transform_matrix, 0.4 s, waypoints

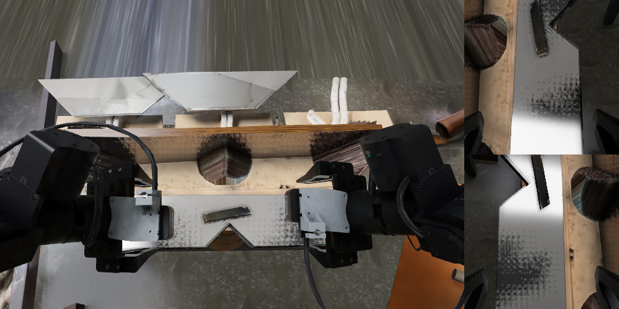R 212 -126 70, 26 53 -81, 95 2 31, 98. L 208 119 70, 27 -53 -80, -95 -4 -30, 98. Camera 48 7 562, 48 -3 -88, -2 -100 3
right matrix: -0.180 0.949 0.259 0.212 0.848 0.016 0.530 -0.126 0.499 0.315 -0.807 0.070; gripper: 0.098
left matrix: -0.129 -0.954 0.272 0.208 -0.844 -0.038 -0.535 0.119 0.520 -0.299 -0.800 0.070; gripper: 0.098

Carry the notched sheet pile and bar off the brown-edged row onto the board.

right matrix: -0.177 0.953 0.248 0.210 0.844 0.018 0.536 -0.125 0.506 0.304 -0.807 0.070
left matrix: -0.133 -0.954 0.268 0.208 -0.839 -0.036 -0.543 0.118 0.527 -0.297 -0.796 0.070
